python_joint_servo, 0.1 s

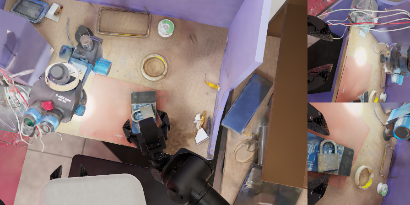R joints -4 -36 52 -119 -43 36 -34, 353 -11 31, 64 36 -68, 49 -87 0, 92. L joints 43 41 -52 -121 18 -18 70, 140 175 66, 80 20 -57, 25 -97 0, 57. Camera 197 -81 1254, 16 3 -99, 19 -98 0
right.servo_j([-0.076, -0.620, 0.901, -2.075, -0.758, 0.620, -0.591])
right.gripper.move(0.092)
left.servo_j([0.746, 0.716, -0.900, -2.108, 0.307, -0.320, 1.226])
left.gripper.move(0.057)

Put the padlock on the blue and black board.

right.servo_j([-0.071, -0.636, 0.892, -2.116, -0.778, 0.639, -0.610])
left.gripper.move(0.058)
